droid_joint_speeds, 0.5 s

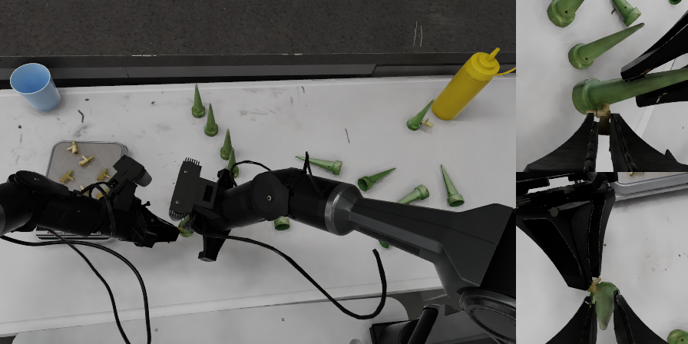R joints 49 97 -54 40 26 -58, 216 43 105, 13 57 -81, 97 -23 -1, 13. L joints -12 92 -33 -68 55 75, 206 83 84, -5 -75 -66, -61 -50 61, 9. Camera 2 5 718, 44 -11 -89, -8 -99 9

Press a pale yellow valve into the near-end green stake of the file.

[0.01, 0.00, 0.00, 0.01, 0.01, 0.00, 1.00, 0.01, 0.00, 0.00, -0.01, -0.02, 0.00, 0.70]
